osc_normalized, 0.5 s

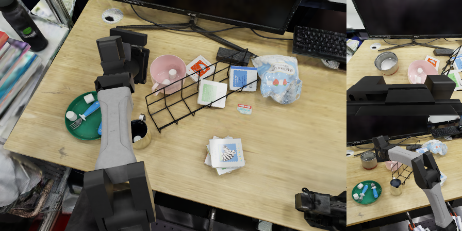R 545 209 133, 82 0 -57, 0 -100 1, 36. Camera 151 -7 753, 40 11 -91, 26 -97 0

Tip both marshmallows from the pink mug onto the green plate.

[-0.001, -0.028, -0.062, -0.004, 0.019, -0.003, 0.03]
